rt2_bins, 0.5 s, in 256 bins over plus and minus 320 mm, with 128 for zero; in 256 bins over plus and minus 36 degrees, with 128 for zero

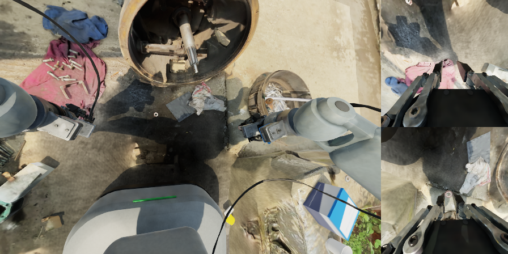R 311 -357 236, -1 0 -100, 93 36 -1, 20. L 328 250 188, 1 1 -100, -91 42 0, 35. Camera 284 1 759, 5 -24 -97, 0 -97 24

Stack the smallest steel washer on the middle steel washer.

0 117 90 153 127 129 94 218 128 128 128 128 128 128 164
